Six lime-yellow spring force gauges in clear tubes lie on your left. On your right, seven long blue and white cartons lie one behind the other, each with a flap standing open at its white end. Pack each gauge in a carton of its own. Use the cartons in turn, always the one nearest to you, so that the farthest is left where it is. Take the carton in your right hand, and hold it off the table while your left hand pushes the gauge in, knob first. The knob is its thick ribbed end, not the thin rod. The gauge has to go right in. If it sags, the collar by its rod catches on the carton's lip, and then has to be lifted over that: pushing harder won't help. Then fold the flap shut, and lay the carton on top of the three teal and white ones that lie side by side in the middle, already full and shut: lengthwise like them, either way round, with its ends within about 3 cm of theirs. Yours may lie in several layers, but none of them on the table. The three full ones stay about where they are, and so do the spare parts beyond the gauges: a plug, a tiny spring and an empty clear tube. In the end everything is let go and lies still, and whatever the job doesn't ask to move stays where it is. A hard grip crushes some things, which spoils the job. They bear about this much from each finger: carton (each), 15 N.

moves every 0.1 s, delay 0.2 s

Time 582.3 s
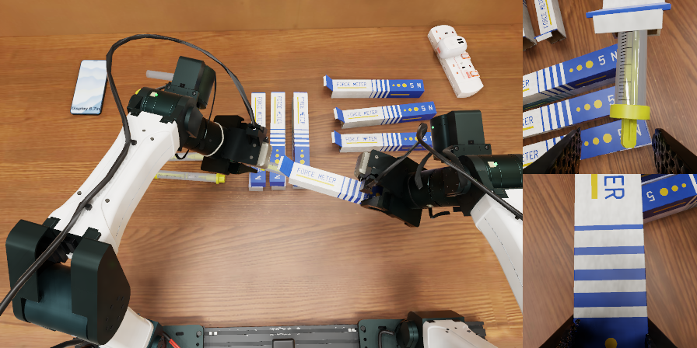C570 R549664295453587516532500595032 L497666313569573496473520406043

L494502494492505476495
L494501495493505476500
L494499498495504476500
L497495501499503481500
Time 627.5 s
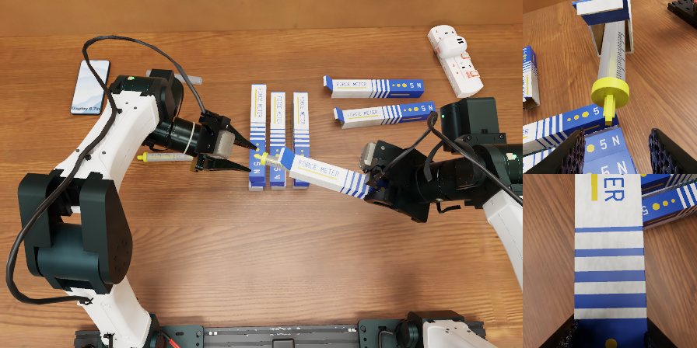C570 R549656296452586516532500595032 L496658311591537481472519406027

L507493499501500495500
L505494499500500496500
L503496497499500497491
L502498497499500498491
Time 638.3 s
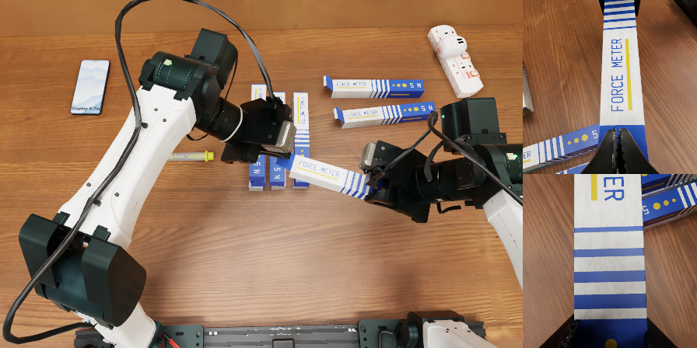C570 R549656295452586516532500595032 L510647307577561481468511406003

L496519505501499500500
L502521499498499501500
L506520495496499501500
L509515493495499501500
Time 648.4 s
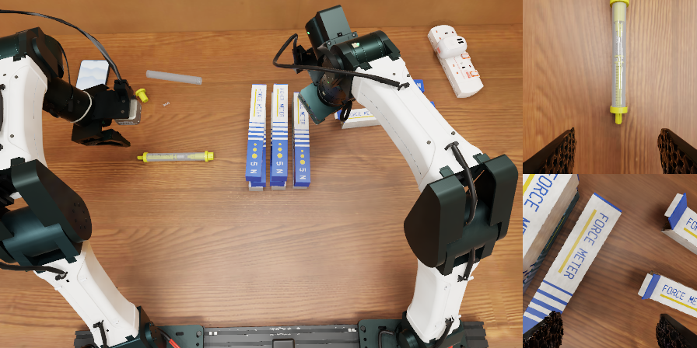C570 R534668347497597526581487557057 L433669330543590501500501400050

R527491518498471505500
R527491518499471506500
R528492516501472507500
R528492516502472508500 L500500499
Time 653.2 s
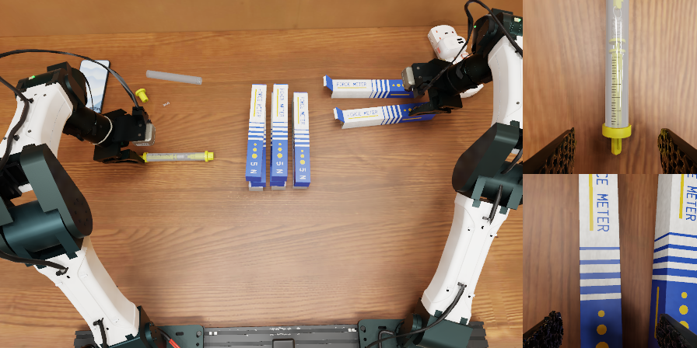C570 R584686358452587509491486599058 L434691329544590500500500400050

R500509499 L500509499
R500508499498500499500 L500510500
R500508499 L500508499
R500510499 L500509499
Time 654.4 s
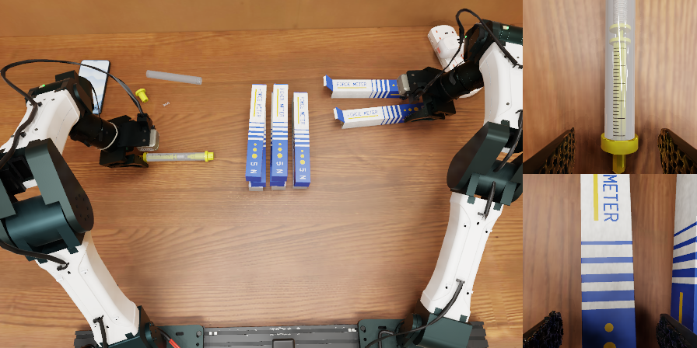C570 R584693357451587504491491599058 L434698329544590500500500400050

R500512499 L501506498
R500511500 L500503499
R500509499498500499500 L500502500
R500512497496500499495 L500502500499501500485
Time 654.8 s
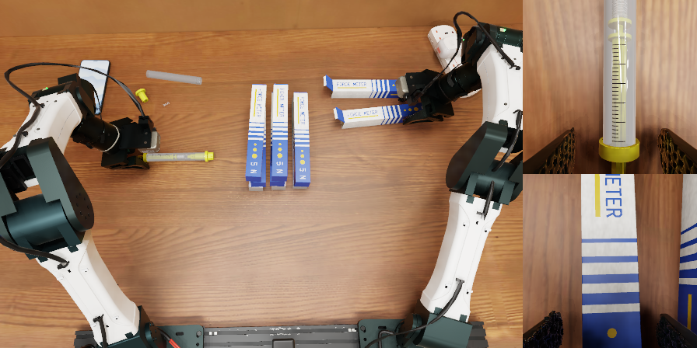C570 R584695358451587504491491599058 L434700329544590500500500400050

R500514497496500499495 L500502500499501500485
R500511499498500499495 L500501501500501500493
R501505499499500498495 L499499502501501501493
R501502500500500498495 L499498503501501501493
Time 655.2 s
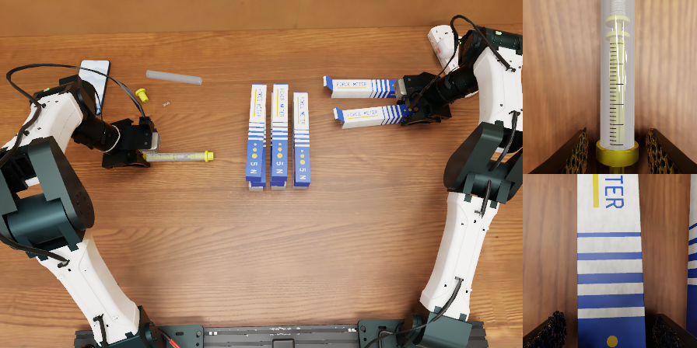C570 R584698357450587501491494599053 L434701328544590499500499400036

R501502500500500498495 L499498503
R500502499499500498495 L499498503
R500502498499500498495 L499498502
R500502498499500499495 L500499501
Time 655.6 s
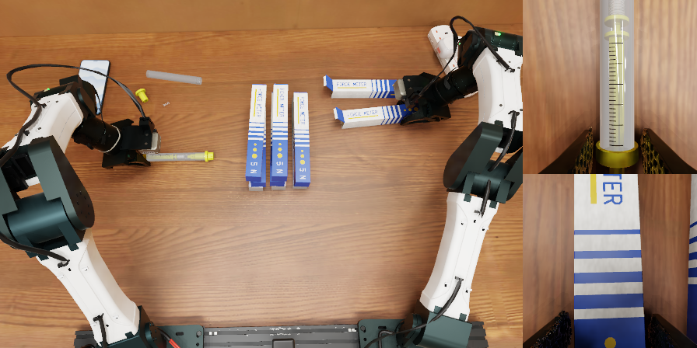C570 R584698358451587502491493599046 L434701329544590499499500400030

R500500498499500499495 L500499501
R500497500500500499495
R500497500500500499495
R501497500
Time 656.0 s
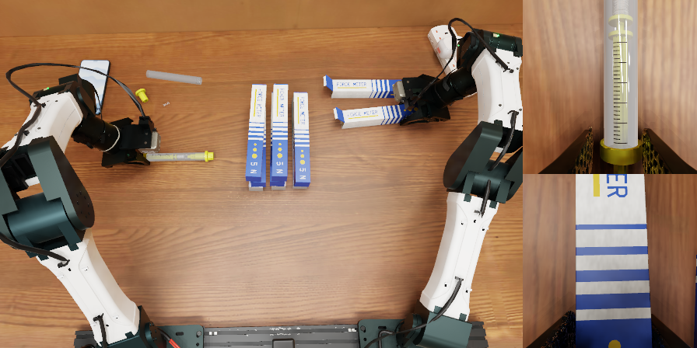C570 R585700357451587501491494599040 L434701329544590500499500400030

R501497500
R501497500
R501497500
R501497500500500500495 L499500499500499500471
R501497500500500500495 L499500499500499500471
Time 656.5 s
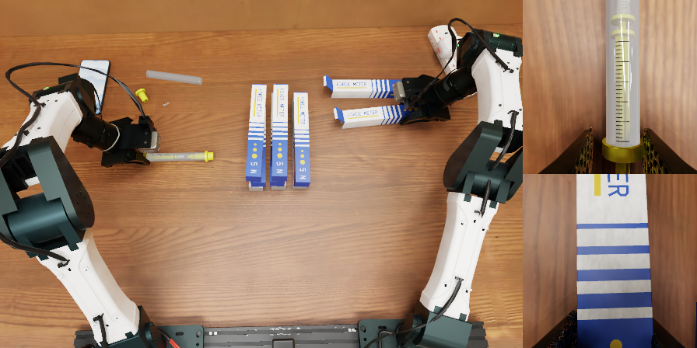C570 R585700357451587500491495599036 L433701329544590500499500400025

R500497501501500500495 L500500499500500500481
R500497503 L501500499500500500481
R499497503 L500500499500500500481
R499497503
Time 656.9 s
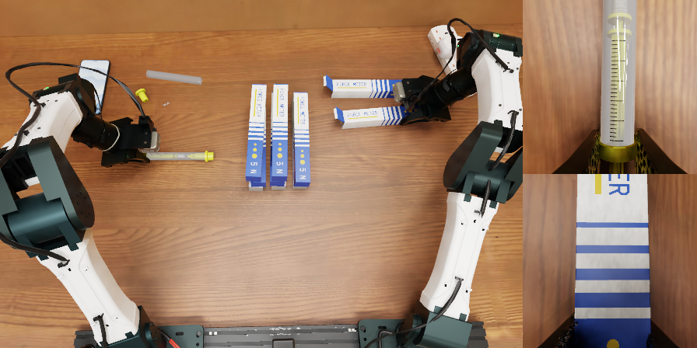C570 R585700356452588499491496599033 L433701329544590500499500400021

R499497503
R500497503
R500497503
R500497502
R499497502
R499498501
R499498501
R499498500
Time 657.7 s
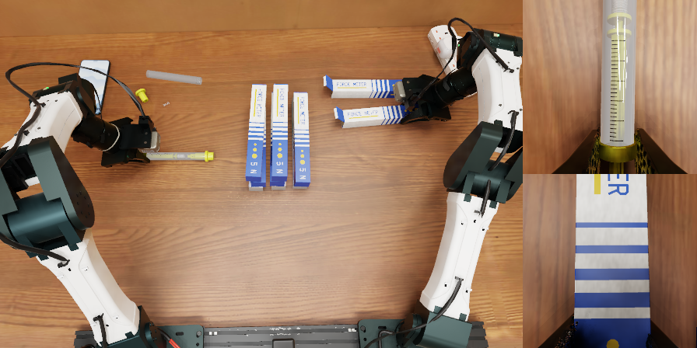C570 R585699357452588500491494599032 L433701329544590500499500400021

R499498501
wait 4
R500493500501500500495 L501494499
R500487499502500500508 L501488499
R500471499504500499500 L501472499
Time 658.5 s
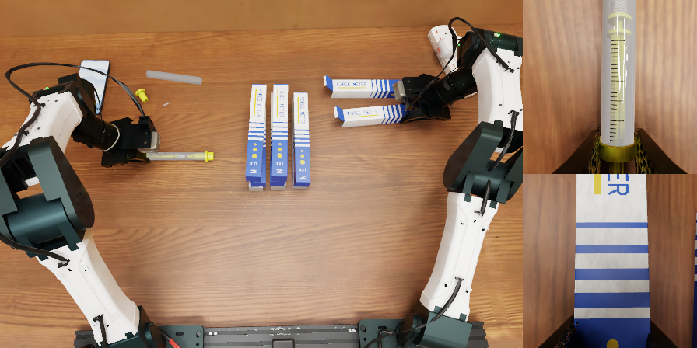C570 R585699357451587501491494599032 L433701329544590500499500400021

R499458498506500499500 L501456501
R496450492505501500500 L503440506508501502490
R493449485503503501500 L504431510514502504490
R487452475499505502500 L510428505514503504490
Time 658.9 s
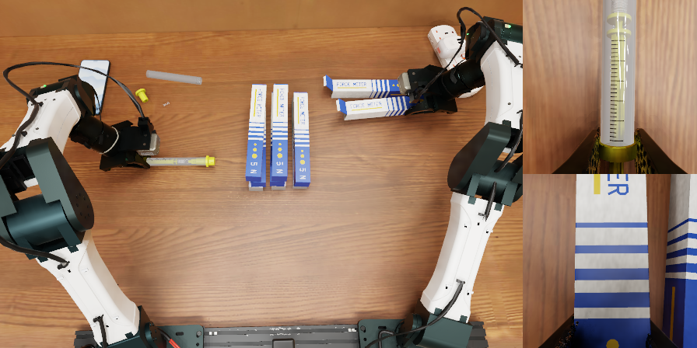C570 R585686358453588508491486599032 L435694325545589494499494400021

R483454469497506502500 L515431501513504504490
R481455466497507502500 L517434499512504503490
R478456465497507503500 L517435498512503503490
R476467466495507503500 L515439498512502503490
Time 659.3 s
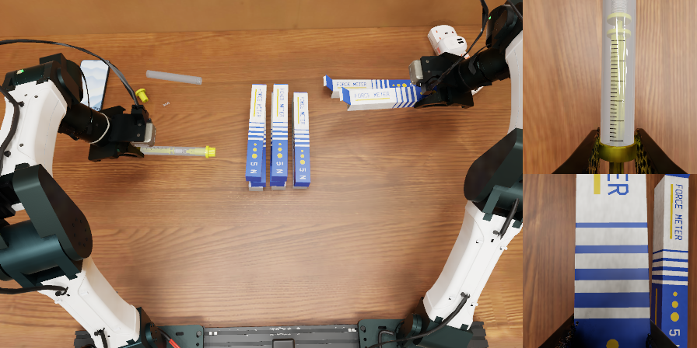C570 R582668349453587512497484599032 L439675323542591501495504400021

R476479469494506503500 L514442498511502503490
R479492473492505503500 L512450499509501502490
R480502473489505502500 L512452499510501502490
R479507471487506502500 L514452498511501502490
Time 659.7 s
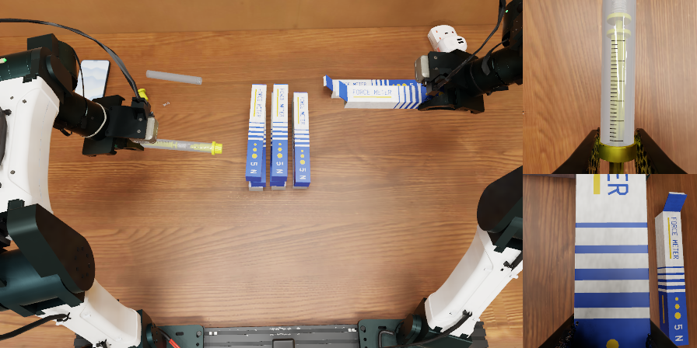C570 R576655340452586515503485599032 L444659320540591507491512401021

R481509474488505501500 L512455498510501501490
R481508471490505501500 L514460496510501501490
R480509467491506500500 L516467494509501501490
R478509463493507500500 L519476491509501501490
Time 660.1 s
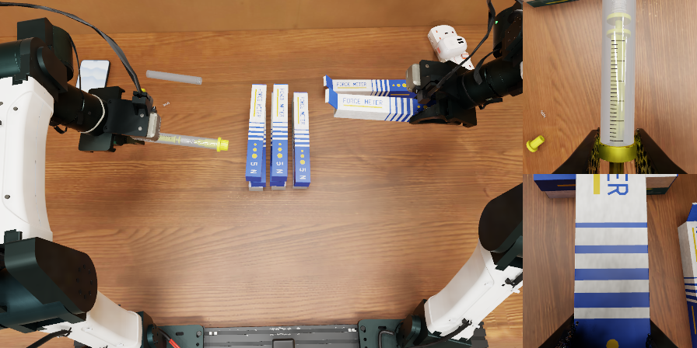C570 R571655332451586510508494599032 L448649318539591513488519402021

R476507461494507500500 L520483489509501501490
R477508460494507500500 L519490488508501501490
R477510461494508500500 L519493488507501501490
R477511461494508500500 L517494489507501501490
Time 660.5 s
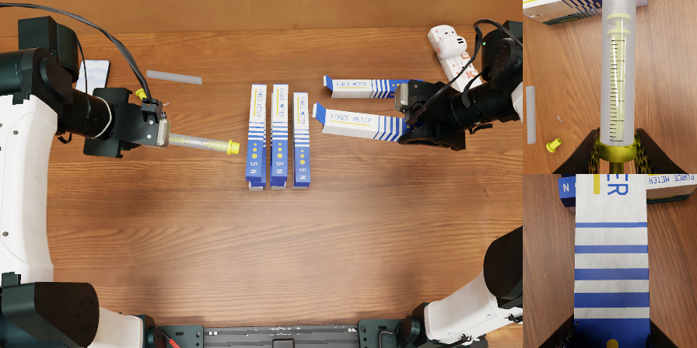C570 R564654320451586512515495599032 L454644315538590519484527405021

R478511461494508500500 L516494490507500501490
R480511463494508500500 L514496494505500501490
R483512467493508500500 L512498497503499501490
R486514473493507499500 L510500501
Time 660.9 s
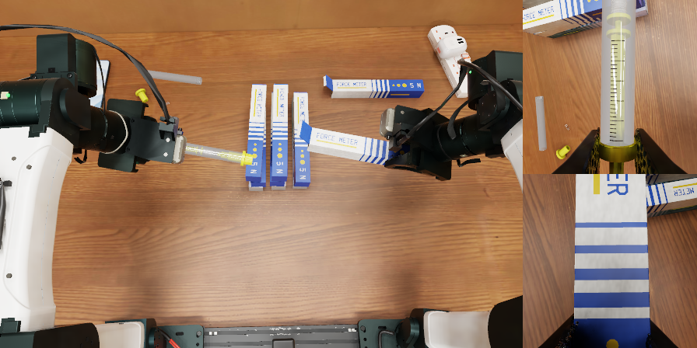C570 R556653308451586516521494598032 L460644311537590524481533408021

R489515478493506499500 L510502502500497501490
R492515481493505498500 L510501503500497502490
R494514483494505498500 L509501504499497502490
R495514486495504498500 L507501504499497501490
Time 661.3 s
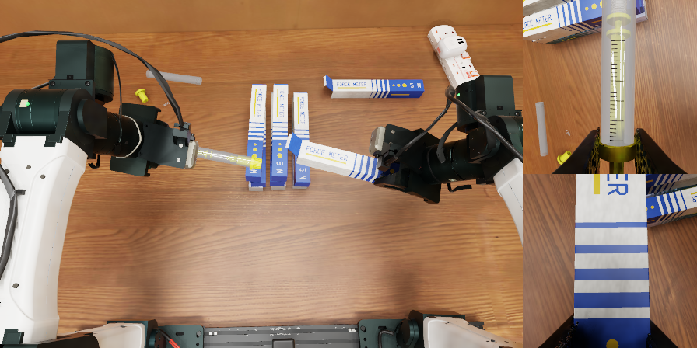C570 R552653301451585517527496596032 L463646311535590524480532408021

R496514487495504498500 L506501505499497501490
R498514491494502498500 L505501505
R498514491494502498500 L505503506
R498515491495502497500 L506504507498498501490
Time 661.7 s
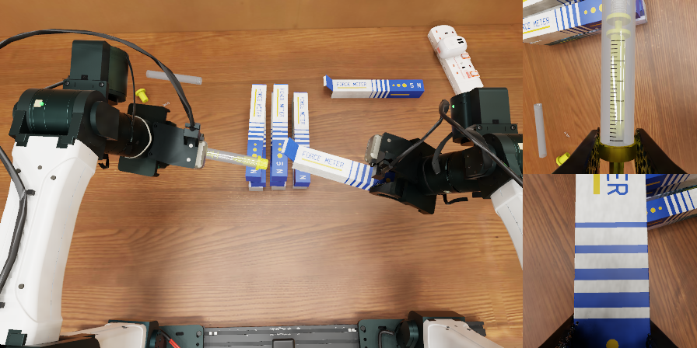C570 R550653298451585519530496595032 L465647311534591524480531407021

R497515489495502497500 L507506506497498501490
R498514492495502497500 L506504506498498500490
R500514494495501498500 L503500505
R501515496495501498500 L502498505
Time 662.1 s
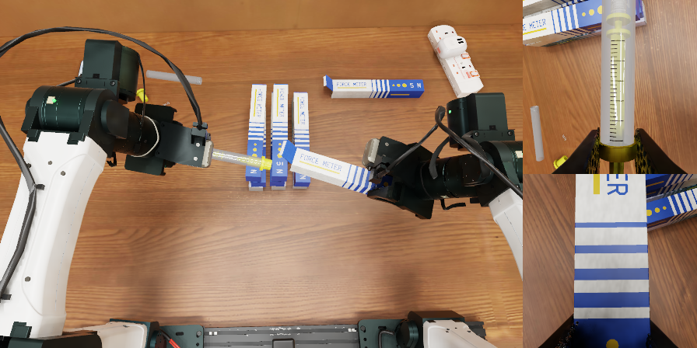C570 R549653296452585519531497595032 L467649312532592522480529406021

R501515496496500498500 L502498505
R501515496496500498500 L502498505
R501514496496500497500 L502498505
R501511497496500498500 L502498504
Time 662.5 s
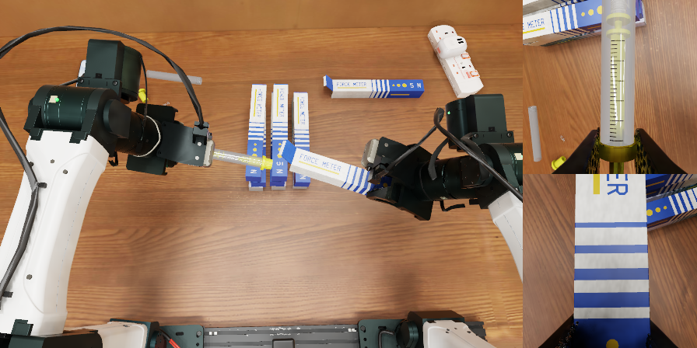C570 R549654296452586518532498595032 L467649312532592522481529406021

R501507499497500498500 L501498504
R500506499 L501496503
R500505500 L500496503
R500504500 L500496502
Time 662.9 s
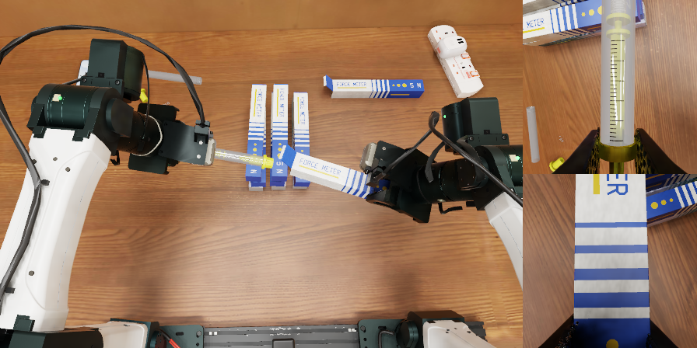C570 R549656295453587517532499595032 L467649312532592522482528406021

R500502500 L500498501
hold
hold
hold
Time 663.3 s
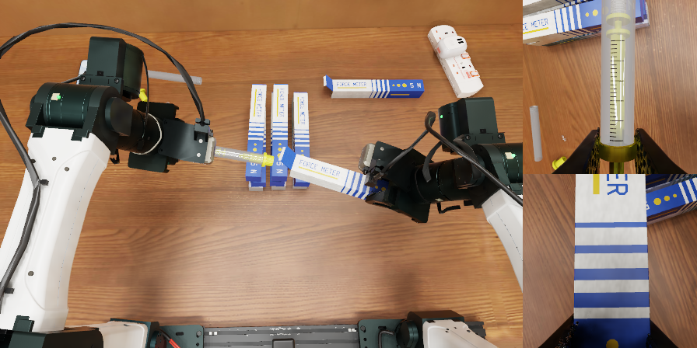C570 R549657295454587516532500595032 L467648313533592522482529406021

L503500500500499501490
L506500499
L508500498498498501490
L507500497498497501490
L506501497498497501490
L505502496498497501490
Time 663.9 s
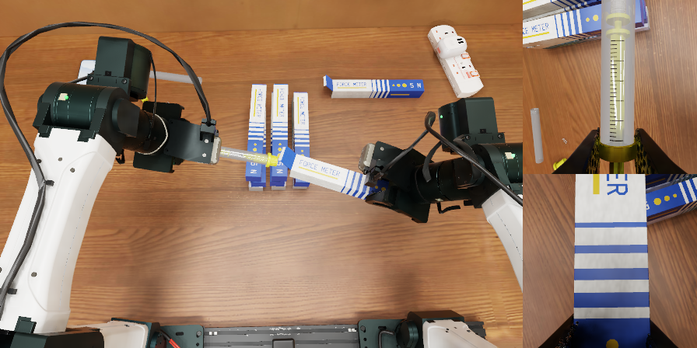C570 R549657295454587516532500595032 L470648313532592523482529406021

L506502496498498501490
L506502496498498501490
L507502496498498501490
L505502496498498501490
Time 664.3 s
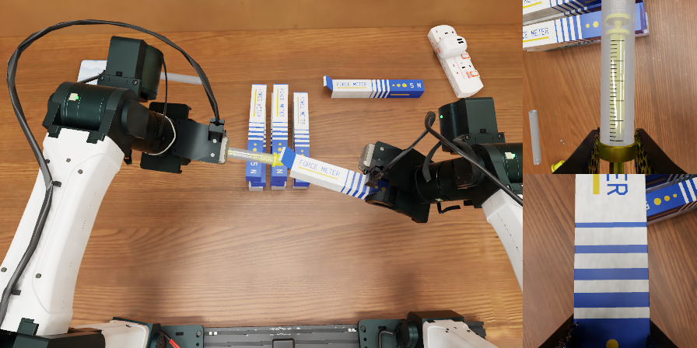C570 R549657295454587516532500595032 L472648312531593522483528405021

L505502496
L506502496
L506502496498498501490
L506502496
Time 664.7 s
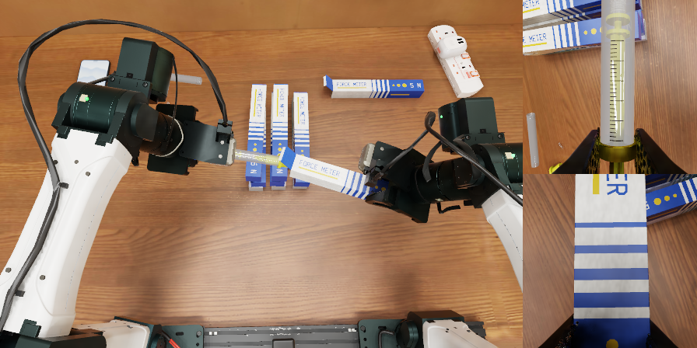C570 R549657295454587516532500595032 L475648311530593521484527405021

L505502496
L505502496498497502490
L504503496498495503490
L504503496498494503490
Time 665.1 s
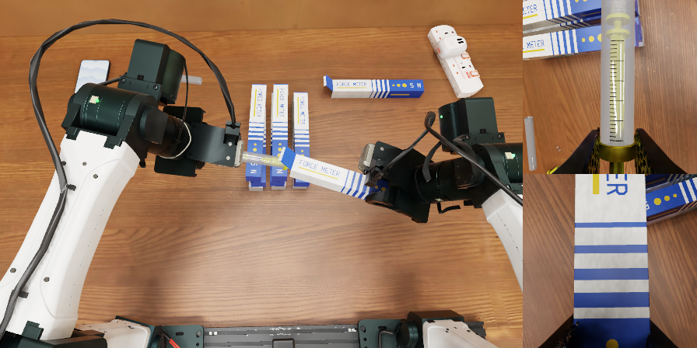C570 R549657295454587516532500595032 L477649310529593521485526405021

L502503497498493503490
L503503496498494502490
L504502496498495502490
L504502496498496501490
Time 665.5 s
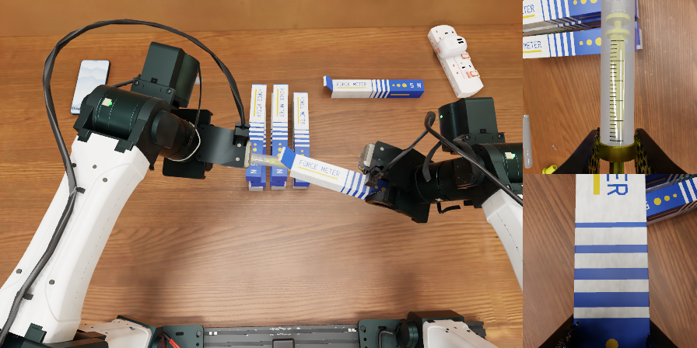C570 R549657295454587516532500595032 L479649309526594521488525404021

L504502496498497501490
L505502496498498500490
L506502495
L504502496
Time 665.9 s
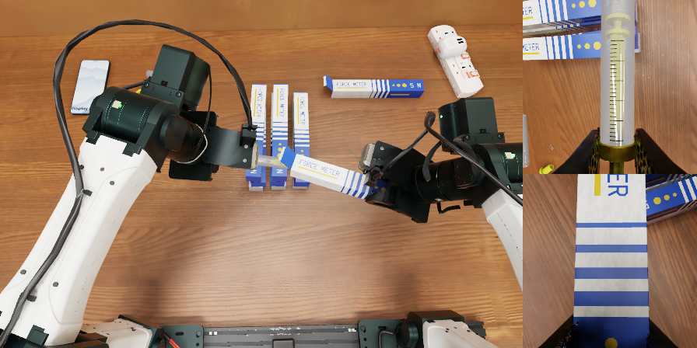C570 R549657295454587516533500595032 L481649308525594521489524404021

L501502497
L499502498
L499502498
L499501499
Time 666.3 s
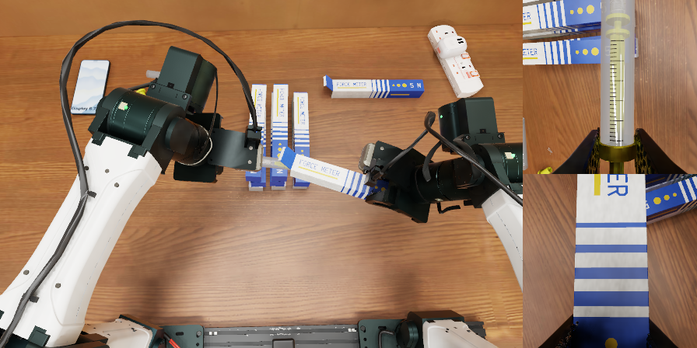C570 R549657295454587516533500595032 L483649308525595520489524403021

L499502499
L499501499
L499501499
hold
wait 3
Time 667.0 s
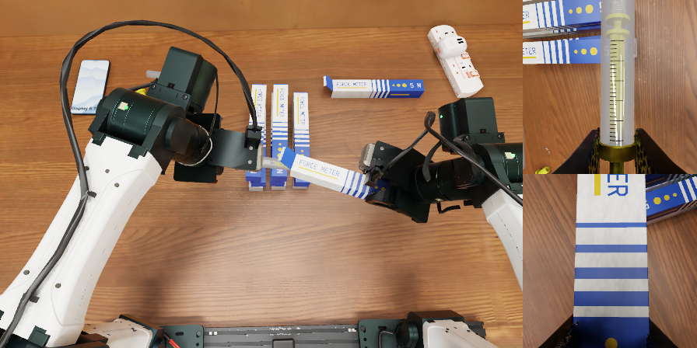C570 R549657295454587516533500595032 L483649307525595520490523403021

L505505507501507498508
L511510514502514495500
L520513512501517492500
L525512508499517488500
L530510503497516487500
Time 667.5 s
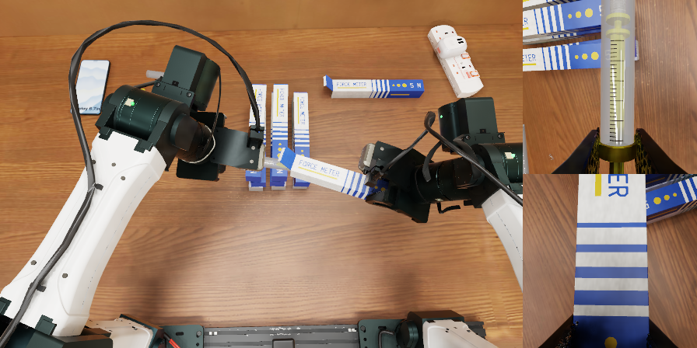C570 R550657295454588516532500595032 L485652310528594518483523404021

L534510500496515486500
L537508497497514487500
L539504495498512488500
L535501493499509490500
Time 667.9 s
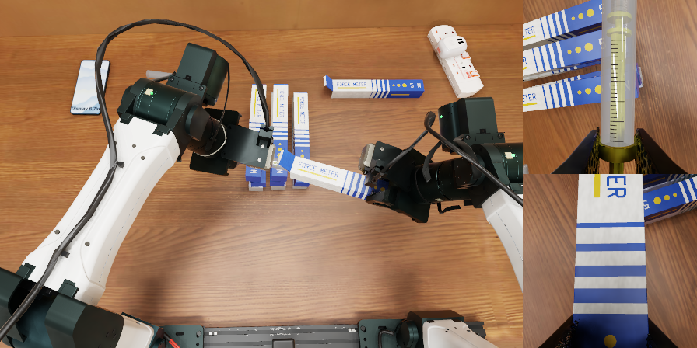C570 R549657295454587516532500595032 L494657312540591510473522406021

L527501493498507492500
L517500494498504495500
L512501495498503496500
L508499497499503495523
